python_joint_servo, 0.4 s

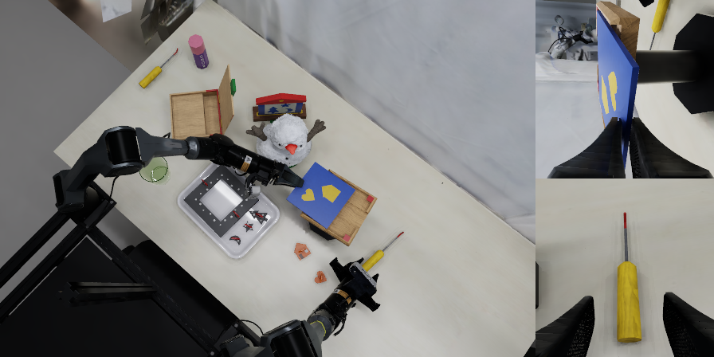R joints -24 109 -31 -23 -40 8, 383 -414 63, 81 -9 -58, -11 -99 -1, 50. L joints -35 129 -81 57 -43 51, 419 -123 154, 35 -91 -22, -6 21 -98, 7. Camera 170 -243 1273, 18 16 -97, 67 -74 0
right.servo_j([-0.418, 1.907, -0.540, -0.399, -0.696, 0.137])
right.gripper.move(0.050)
left.servo_j([-0.605, 2.259, -1.409, 0.989, -0.759, 0.887])
left.gripper.move(0.007)

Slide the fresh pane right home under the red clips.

left.servo_j([-0.614, 2.257, -1.481, 1.093, -0.682, 0.793])
left.gripper.move(0.000)
